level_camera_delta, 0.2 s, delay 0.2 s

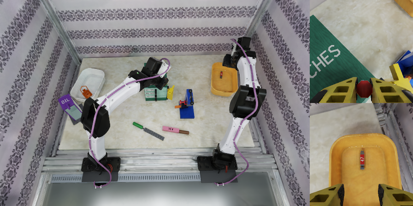R 428 775 698, 13 81 57, 97 1 -24, 38. L 34 755 569, 47 72 51, 73 1 -69, 14. Camera 957, -2 87 49, 100 2 0

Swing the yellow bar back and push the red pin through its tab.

R500500500500500500501 L500483499503500497486
